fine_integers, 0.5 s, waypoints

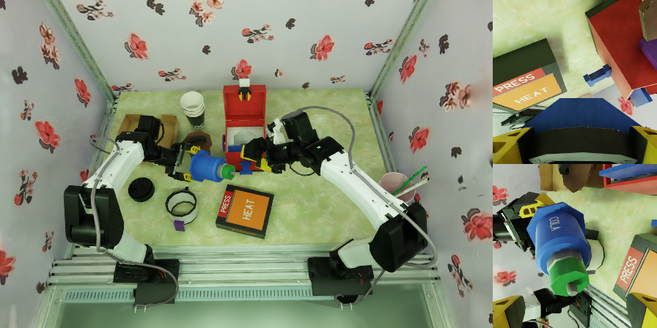R 269 -29 252, 17 80 -57, 4 -59 -81, 70. L 301 147 167, 8 -75 -65, 89 -24 39, 66. Camera -158 -15 985, 49 0 -87, -1 -100 -1
26919,-2880,25158,-21869,523,-2131,6956,30139,14731,16725,19598,12548,-4722,6582

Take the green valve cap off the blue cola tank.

26863,-2912,25180,-21847,536,-2182,7020,30111,12331,15525,17240,13741,-8173,2553
